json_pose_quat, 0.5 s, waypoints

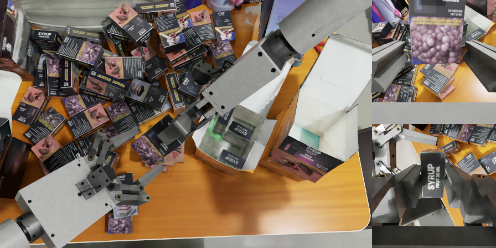R 477 -77 266, -28 62 -73, 64 -44 -63, 25. L 452 -24 211, 56 -63 -54, -80 -57 -17, 64. Camera 353 -82 728, 28 -3 -96, -2 -100 2
{"right": {"position": [0.477, -0.077, 0.266], "rotation": [0.367, -0.850, -0.379, 0.004], "gripper": 0.025}, "left": {"position": [0.452, -0.024, 0.211], "rotation": [0.152, 0.761, -0.438, 0.454], "gripper": 0.064}}

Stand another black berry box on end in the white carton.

{"right": {"position": [0.480, -0.082, 0.271], "rotation": [0.366, -0.850, -0.379, 0.003], "gripper": 0.018}, "left": {"position": [0.448, -0.019, 0.216], "gripper": 0.068}}
